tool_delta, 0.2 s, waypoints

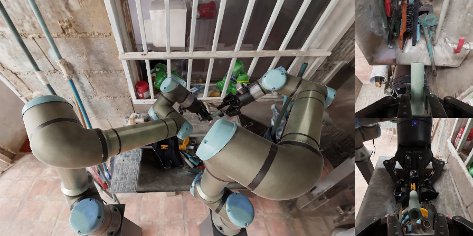R 231 605 555, -71 71 -3, -4 0 100, 46. L 180 648 553, 70 71 3, -4 -1 100, 21. Camera 1223, 1 77 64, 100 -1 0

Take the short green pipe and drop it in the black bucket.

R500500506500500500499 L500500500500500500479
